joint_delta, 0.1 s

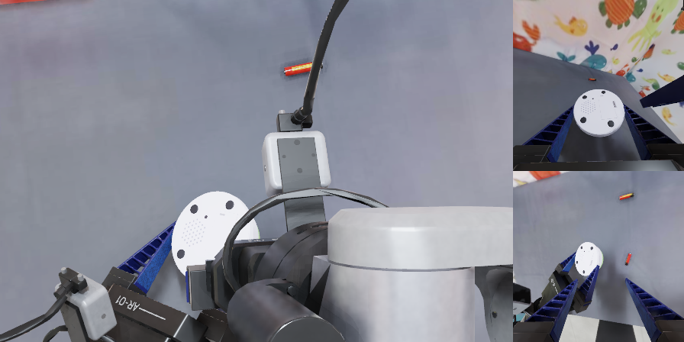R joints -52 -36 43 -122 -49 102 -3, 334 -56 161, 28 14 -95, -19 -96 -19, 91. L joints -6 33 -43 -100 68 -2 104, 373 -8 98, 70 -68 -21, -51 -68 53, 88. Camera 309 -40 754, 17 -4 -98, -28 -96 -1

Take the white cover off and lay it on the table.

R474539505579488514516501 L563424568494383559540487
